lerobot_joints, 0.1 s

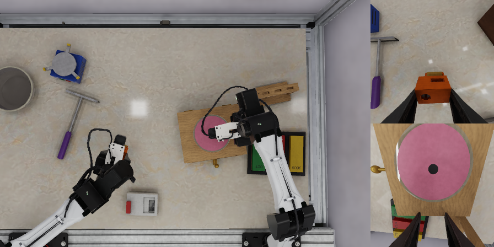R joints 16 120 108 -78 -8 -83, 387 -270 116, -3 13 -99, 99 16 -1, 44. L joints -51 103 70 -33 -21 -27, 307 117 87, 52 -8 -85, -30 -95 -9, 52. Camera 355 -94 1230, 5 -1 -100, 0 -100 1
{"right_j1.pos": 16.0, "right_j2.pos": 119.9, "right_j3.pos": 108.3, "right_j4.pos": -77.6, "right_j5.pos": -7.7, "right_j6.pos": -83.4, "right_grip.pos": 45, "left_j1.pos": -50.8, "left_j2.pos": 102.6, "left_j3.pos": 70.2, "left_j4.pos": -32.9, "left_j5.pos": -20.9, "left_j6.pos": -27.2, "left_grip.pos": 55}

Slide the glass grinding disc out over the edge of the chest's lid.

{"right_j1.pos": 16.4, "right_j2.pos": 120.1, "right_j3.pos": 105.6, "right_j4.pos": -74.2, "right_j5.pos": -7.5, "right_j6.pos": -82.7, "right_grip.pos": 45, "left_j1.pos": -55.3, "left_j2.pos": 101.4, "left_j3.pos": 76.1, "left_j4.pos": -43.6, "left_j5.pos": -18.5, "left_j6.pos": -17.9, "left_grip.pos": 12}
